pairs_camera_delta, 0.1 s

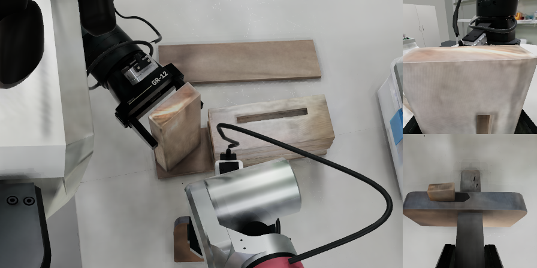R 42 165 881, 0 38 93, 100 -3 1, 29. L -45 -20 926, 68 71 -17, -73 64 -25, 85. Camera 988, 0 -38 -93

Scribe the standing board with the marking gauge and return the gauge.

R: position x=-2 y=-15 z=-33 rotation rx=+1.0 ry=-0.5 rz=+1.0 grip=-16 | L: position x=-1 y=-16 z=-38 rotation rx=-0.1 ry=-0.2 rz=+0.1 grip=+1
